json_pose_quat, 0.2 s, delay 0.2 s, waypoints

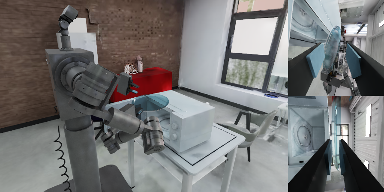R 357 -92 273, 92 38 12, -11 -4 99, 11. L 450 113 335, 48 -84 -26, 11 -24 96, 39. Base. Camera -108 -892 705, 50 80 -34, 85 -53 0
{"right": {"position": [0.357, -0.092, 0.273], "rotation": [0.417, 0.364, 0.555, 0.621], "gripper": 0.011}, "left": {"position": [0.450, 0.113, 0.335], "rotation": [0.585, 0.770, 0.197, 0.161], "gripper": 0.039}, "base": [0.000, 0.000, 0.000]}

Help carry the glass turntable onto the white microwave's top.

{"right": {"position": [0.368, -0.091, 0.279], "rotation": [0.425, 0.357, 0.547, 0.627], "gripper": 0.000}, "left": {"position": [0.453, 0.113, 0.338], "rotation": [0.587, 0.767, 0.199, 0.167], "gripper": 0.037}, "base": [0.000, 0.000, -0.001]}
